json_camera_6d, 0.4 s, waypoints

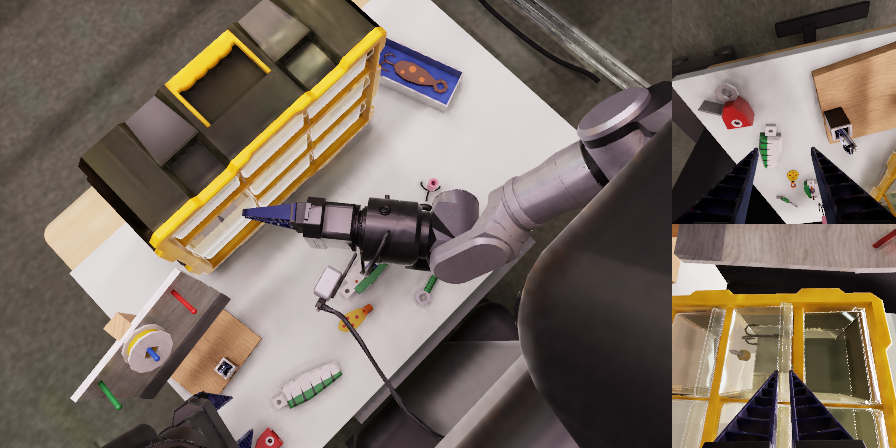R -119 -12 838, -100 -4 8, -8 -20 -98, 13. L -146 286 891, 20 0 98, -56 -82 12, 55. Camera 1016, 0 -19 -98
{"right": {"position": [-0.119, -0.012, 0.838], "rotation": [-0.054, 0.980, -0.192, -0.076, -0.196, -0.978], "gripper": 0.013}, "left": {"position": [-0.146, 0.286, 0.891], "rotation": [-0.801, 0.575, 0.169, -0.563, -0.818, 0.116], "gripper": 0.055}}

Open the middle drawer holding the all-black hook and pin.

{"right": {"position": [-0.082, 0.025, 0.831], "rotation": [-0.052, 0.980, -0.195, -0.076, -0.198, -0.977], "gripper": 0.000}, "left": {"position": [-0.146, 0.286, 0.891], "rotation": [-0.801, 0.574, 0.169, -0.563, -0.819, 0.116], "gripper": 0.055}}
